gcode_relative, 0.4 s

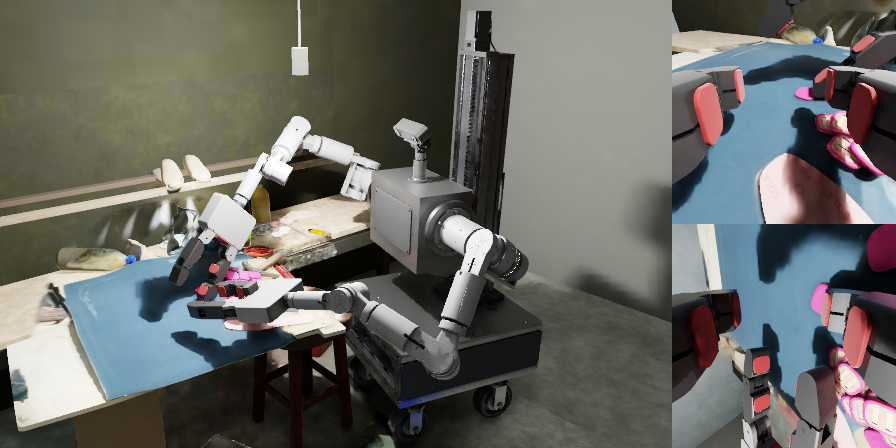R 789 -89 71, 61 33 -73, -64 -34 -69, 106. L 755 -5 67, 60 -77 -23, -79 -61 0, 106. Base. Camera 1000 1547 855, -36 -87 -34, -92 38 0

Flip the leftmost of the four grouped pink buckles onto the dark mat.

T1 G91 G1 X2.7 Y1.3 Z-0.2 A-0.1 B-0.1 C0.7 S106.0
